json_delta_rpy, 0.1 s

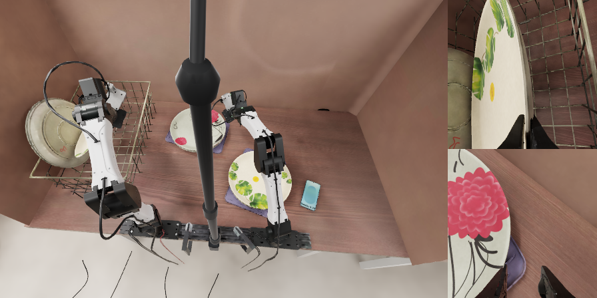R 591 -13 128, 63 33 -70, 60 -78 18, 20. L 327 416 347, 57 34 -75, -1 -91 -42, 4. Camera -180 -30 964, 54 2 -84, 8 -100 2

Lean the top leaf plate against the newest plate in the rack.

{"right": {"position": {"x": 4.6, "y": 6.5, "z": -10.1}, "rotation": {"roll": -0.2, "pitch": 0.1, "yaw": 0.0}, "grip": 0.20}, "left": {"position": {"x": 1.7, "y": 9.6, "z": -2.3}, "rotation": {"roll": -3.3, "pitch": 0.5, "yaw": 1.0}, "grip": 0.00}}
